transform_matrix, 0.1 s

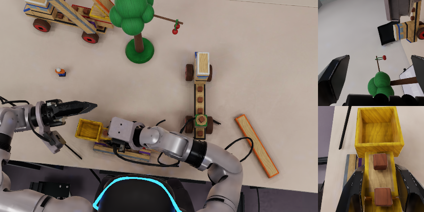R 221 123 50, 8 85 -53, 99 -11 -1, 31. L 257 151 197, 26 -97 0, 24 6 -97, 79. Camera 75 -31 917, 27 2 -96, 9 -100 0
right matrix: 0.069 0.994 0.084 0.221 0.522 -0.108 0.846 0.123 0.850 -0.015 -0.526 0.050; gripper: 0.031
left matrix: -0.935 0.240 0.260 0.257 -0.252 0.064 -0.966 0.151 -0.248 -0.969 0.000 0.197; gripper: 0.079

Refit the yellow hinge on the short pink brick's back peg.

right matrix: 0.073 0.994 0.082 0.220 0.513 -0.108 0.852 0.125 0.855 -0.020 -0.518 0.051; gripper: 0.000
left matrix: -0.936 0.239 0.260 0.257 -0.251 0.065 -0.966 0.151 -0.248 -0.969 0.000 0.197; gripper: 0.080
